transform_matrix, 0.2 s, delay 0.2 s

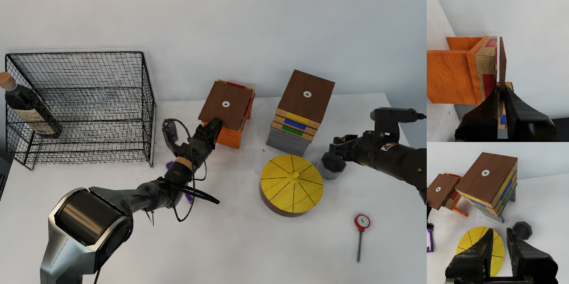R 338 -290 222, 67 15 -73, 2 -98 -18, 21. L 452 -16 145, 82 -57 -1, 1 -1 100, 6. Camera 25 15 792, 50 -3 -87, -5 -100 0
right matrix: 0.746 0.025 0.665 0.338 -0.104 -0.983 0.153 -0.290 0.657 -0.183 -0.731 0.222; gripper: 0.021
left matrix: 0.569 0.009 0.822 0.452 0.822 -0.005 -0.569 -0.016 -0.001 1.000 -0.010 0.145; gripper: 0.006

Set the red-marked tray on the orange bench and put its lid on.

right matrix: 0.568 0.104 0.816 0.317 0.026 -0.994 0.109 -0.331 0.823 -0.040 -0.567 0.246
left matrix: 0.566 0.002 0.824 0.453 0.824 -0.003 -0.566 -0.018 0.001 1.000 -0.003 0.144; gripper: 0.000
